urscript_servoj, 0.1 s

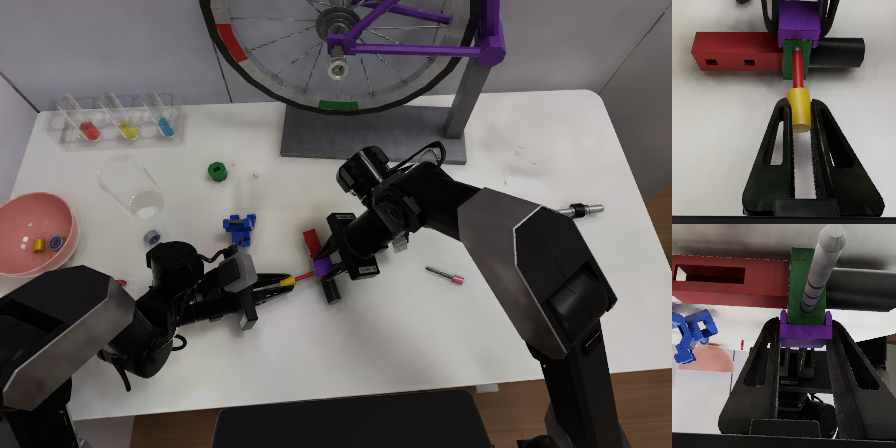R joints 35 130 -95 38 35 111, 310 -1 49, -15 60 -78, -96 -29 -3, 27. L joints -25 120 -23 -66 -43 25, 290 68 35, 26 -89 -38, -96 -28 0, 14. Camera 87 -3 696, 42 -3 -91, -7 -100 0
servoj([0.6078, 2.2678, -1.6609, 0.6655, 0.6064, 1.9440]) # right
rq_move(185) # right
servoj([-0.4406, 2.0906, -0.3960, -1.1546, -0.7426, 0.4444]) # left
rq_move(218) # left

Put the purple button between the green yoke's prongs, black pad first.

servoj([0.6075, 2.2727, -1.6582, 0.6631, 0.6033, 1.9439]) # right
rq_move(151) # right
servoj([-0.4417, 2.0907, -0.3962, -1.1554, -0.7431, 0.4442]) # left
rq_move(255) # left
